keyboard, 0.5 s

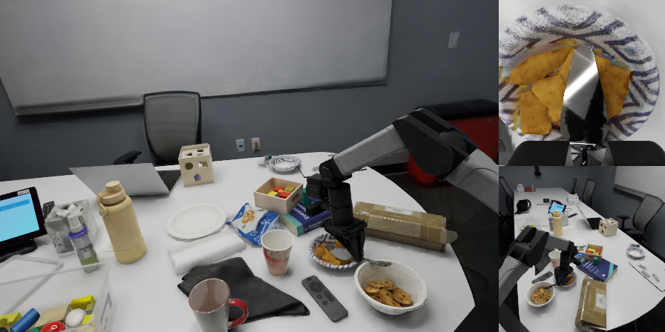R 233 572 622, 9 98 -15, 87 0 49, 5. Camera 620, -4 41 91, 100 10 0

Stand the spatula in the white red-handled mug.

> a1 r49 s1 i3 q2 j4 x5
